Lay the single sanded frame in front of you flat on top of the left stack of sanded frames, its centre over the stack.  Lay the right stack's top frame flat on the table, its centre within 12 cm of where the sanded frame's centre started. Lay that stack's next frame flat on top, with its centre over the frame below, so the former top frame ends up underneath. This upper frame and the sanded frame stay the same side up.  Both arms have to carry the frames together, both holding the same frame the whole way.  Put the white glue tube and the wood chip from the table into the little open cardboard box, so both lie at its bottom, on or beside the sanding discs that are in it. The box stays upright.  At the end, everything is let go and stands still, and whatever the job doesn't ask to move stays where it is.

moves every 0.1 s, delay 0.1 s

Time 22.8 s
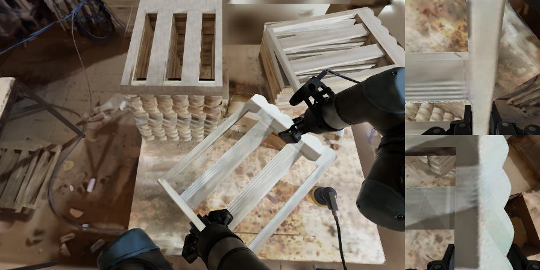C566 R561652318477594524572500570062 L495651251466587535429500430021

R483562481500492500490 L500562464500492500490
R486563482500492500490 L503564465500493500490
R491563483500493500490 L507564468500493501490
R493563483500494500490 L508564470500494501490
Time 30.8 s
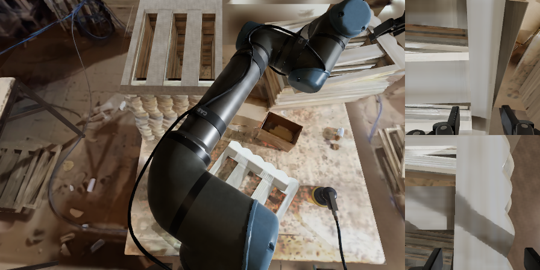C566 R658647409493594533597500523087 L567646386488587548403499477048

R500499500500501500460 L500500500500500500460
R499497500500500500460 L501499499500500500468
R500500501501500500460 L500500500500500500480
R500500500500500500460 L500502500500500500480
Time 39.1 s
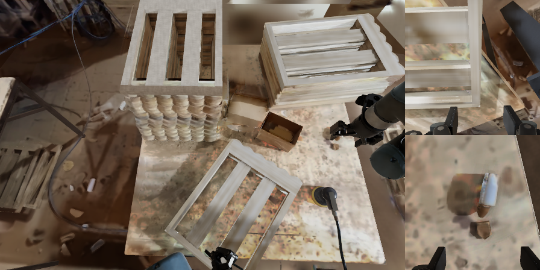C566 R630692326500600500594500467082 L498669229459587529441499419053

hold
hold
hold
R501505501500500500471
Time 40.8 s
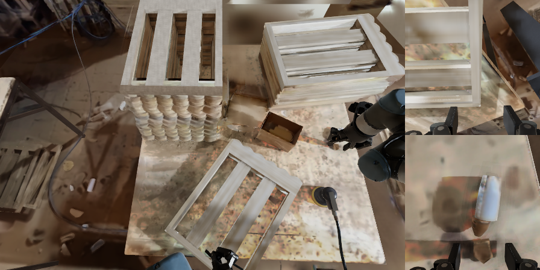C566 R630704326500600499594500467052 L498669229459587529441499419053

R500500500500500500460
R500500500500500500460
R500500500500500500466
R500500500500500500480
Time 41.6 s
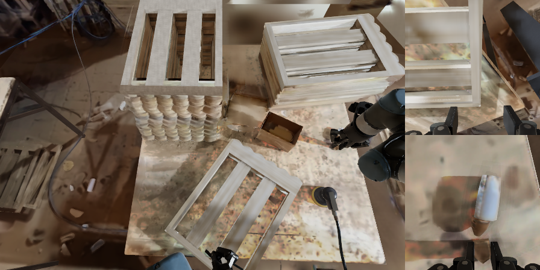C566 R630703326500600499594500467021 L498669229459587529441499419053

R483469502502505497490
R464462504504511495490
R452461506505514493490
R441460507506518493490
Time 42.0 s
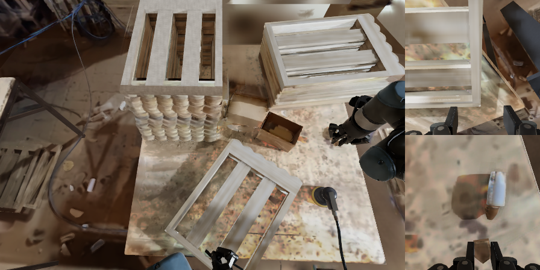C566 R622693327504600502591497458021 L498669229459587529441499419053

R441461507507518492490
R439466508508519493490
R436471509508518493490
R435480511508518494490
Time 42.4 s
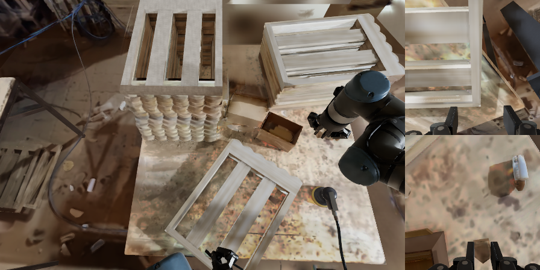C566 R598679330516598509576494436021 L498669229459587529441499419053

R434486511508517494490
R444493510507514495490
R453496509505511496490
R470499506503507497490
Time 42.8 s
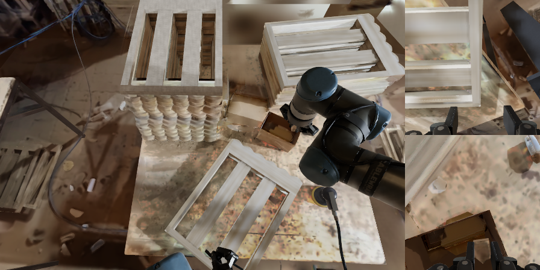C566 R579675333524596513564495423021 L498669229459587529441499419053

R477499505503505498490
R490500501
R495500501
hold
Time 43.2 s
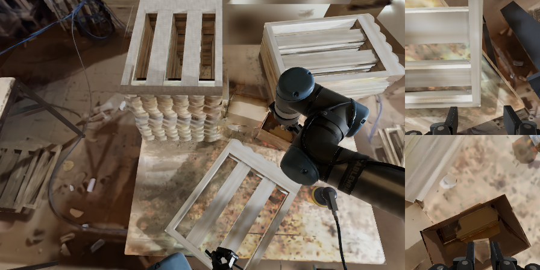C566 R571675334527595515559496419021 L498669229459587529441499419053

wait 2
R501503500500498498490
R502506501500497497490
R506517502500495495490
R509526503499494494490
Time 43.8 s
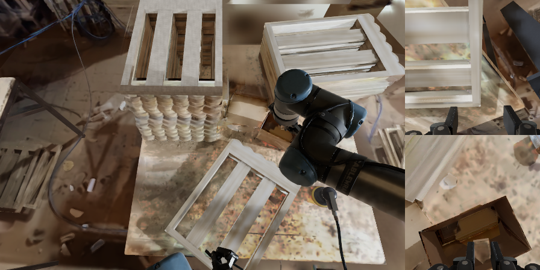C566 R572677335529594516561495421021 L498669229459587529441499419053

R512535505499495496490
R512537506
R512532506
R510526504
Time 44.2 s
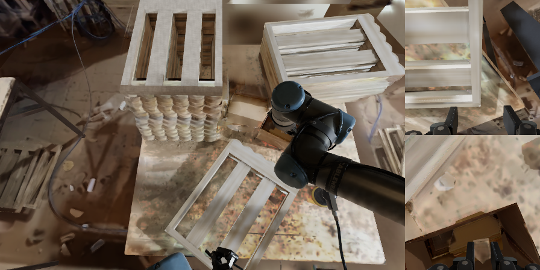C566 R576689337531593517565492424021 L498669229459587529441499419053

R507517503
R505513502
R502506501
R502503501
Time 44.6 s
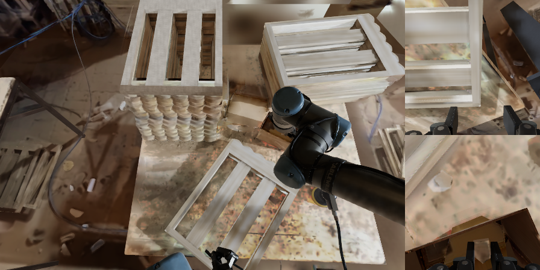C566 R578694338531593517565492424021 L498669229459587529441499419053

hold
hold
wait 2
R500500500500500500514
R500500500500500500513
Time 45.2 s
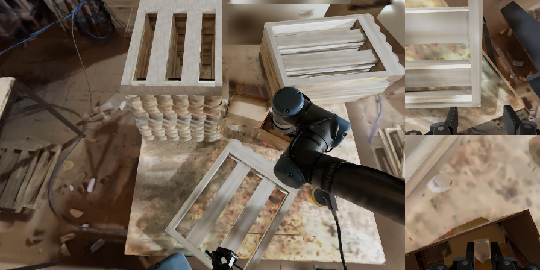C566 R578694338532593517565492424021 L498668229459587529441499419053

R500500500500500500513
R500500500500500500505
R498494499
R496487497
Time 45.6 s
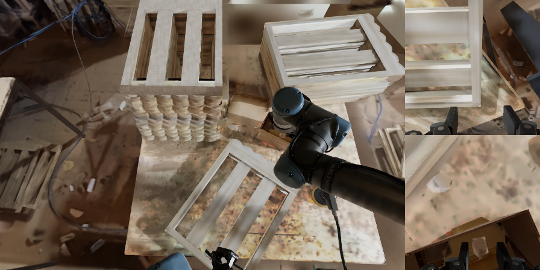C566 R578694338532593516565492424034 L498668229459587529441499419053

R489470494
R484456492
R507454494499496502500
R534461497497491504500
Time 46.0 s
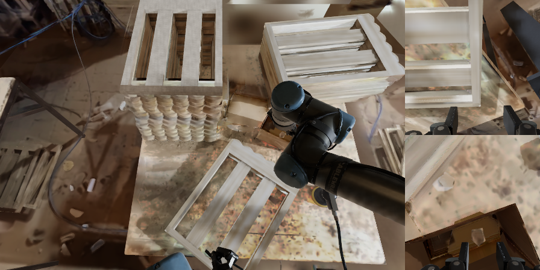C566 R575684336532593516565491424034 L498668229459587529441499419053

R562480497495486506500
R570494496495484507500
R575509495495482507500
R574513496495482507500
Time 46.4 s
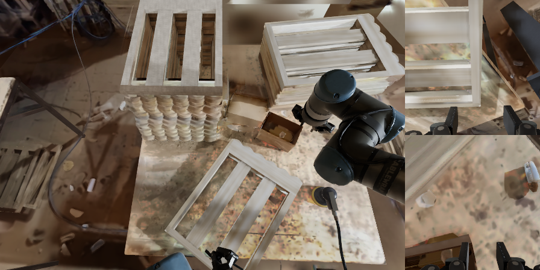C566 R596678335523596516577492437034 L498668229459587529441499419053

R572519499496482507500
R571522502496483507500
R561521504497485507500
R551519505498488506500
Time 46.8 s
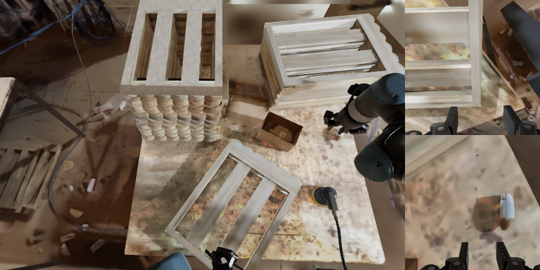C566 R623685335511598514590496456034 L498668229459587529441499419053

R534513504499492504500
R524510503499494502500
R510505501499497501500
R504502500
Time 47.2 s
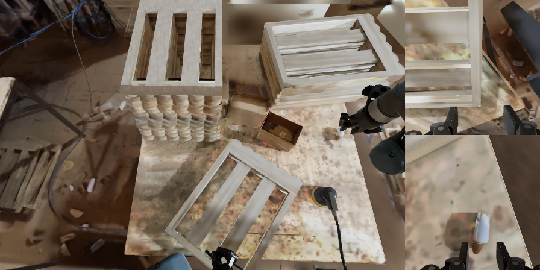C566 R636690337505599513594500466034 L498668229459587529441499419053

hold
hold
hold
R500503501500503500519
R500507502500506500519
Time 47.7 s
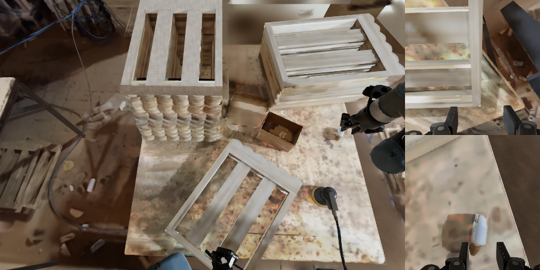C566 R636690337505599513594500466035 L498668229459587529441499419053

R500518504500510500517
R500526505500511500505
R500528505500508500500
R501524503500503500500
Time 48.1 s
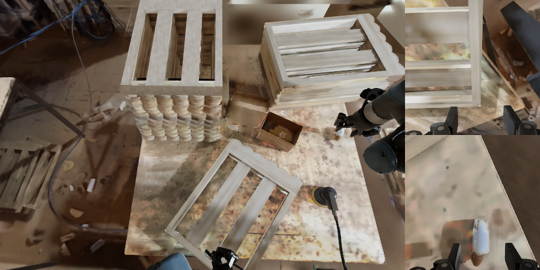C566 R636697338506599512590500456052 L498668229459587529441499419053

R501516502
R502512501
R501505501
R501503501
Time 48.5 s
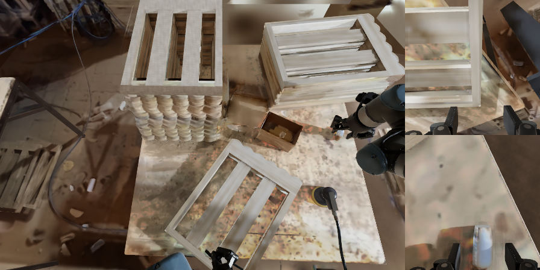C566 R636703339506599512589500454052 L498668229459587529441499419053

hold
hold
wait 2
R500500500500500500460
R500500500500500500460
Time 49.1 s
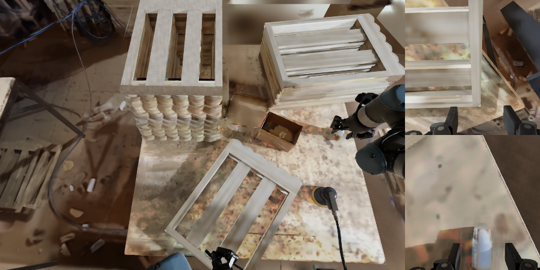C566 R636703339506599512589500454051 L498668229459587529441499419053

R500500500500500500460
R500500500500500500466
R500500500500500500479
R500500500500500500479
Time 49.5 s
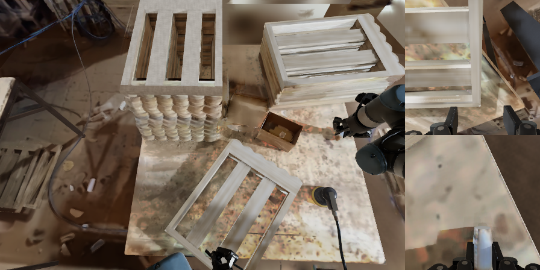C566 R636703339506599512589500454021 L498668229459587529441499419053

R499493499500500500479
R499486499
R491478484501502502490
R483476469502504504490
R466477452502508507490
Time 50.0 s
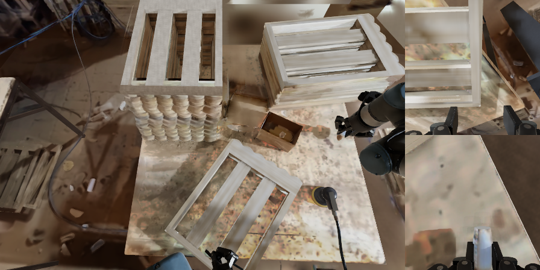C566 R635699336505599512588501453021 L498668229459587529441499419053

R456479447502510509490
R443474468501512512490
R438467493501512512490
R435463522501512512490
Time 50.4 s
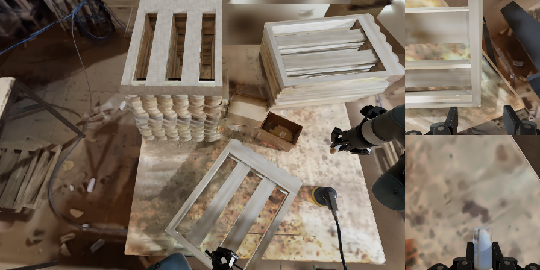C566 R619690322495599514581512442021 L498668229459587529441499419053

R436466529501511511490
R435471533500511511490
R432476530499511512490
R437483521499510511490
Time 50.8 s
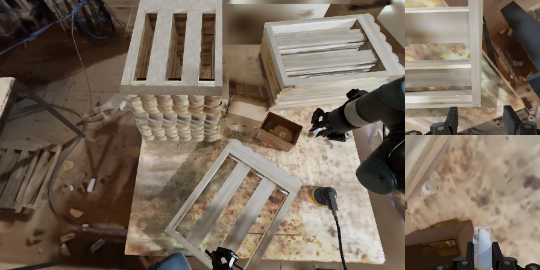C566 R595678331483597516569523431021 L498668229459587529441499419053

R444489514499509509490
R460494505500506506490
R471497503500504505490
R487499500500502502490
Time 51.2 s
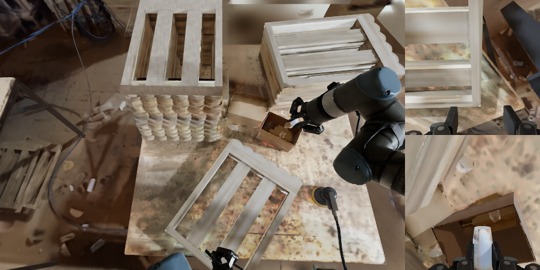C566 R576674336474595517559530425021 L498668229459587529441499419053

R494500499
hold
hold
hold
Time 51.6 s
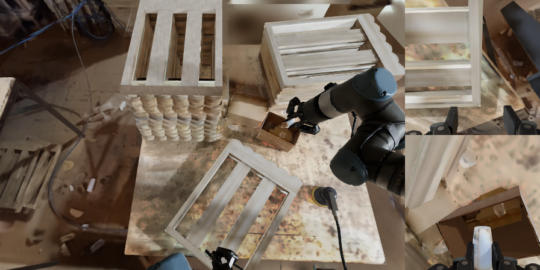C566 R574674336474595518557530424021 L498668229459587529441499419053

R498504500
R498508501
R495519504
R493528505
R491537507
R490540507
